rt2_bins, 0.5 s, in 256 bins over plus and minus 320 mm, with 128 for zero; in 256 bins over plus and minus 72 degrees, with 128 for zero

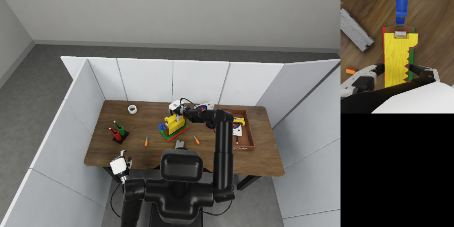R 522 16 186, -8 10 -99, 79 61 0, 43, tips -6 109 185, -5 171 180, -14 122 115, -33 124 111, -52 127 109. L 263 321 131, 85 -16 -50, 51 44 74, 41, tips 10 111 182, 8 171 178, 17 124 115, 36 124 110, 55 128 108. Camera -186 30 1253, 57 1 -82, 1 -100 -1

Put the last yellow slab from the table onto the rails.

0 128 128 123 128 128 128 255 128 128 128 128 128 128 128 128 128 128 128 128 128 128 128 128 128 128 128 128 128 143 128 128 128 128 128 128 128 128 128 128 128 128 128 128 128
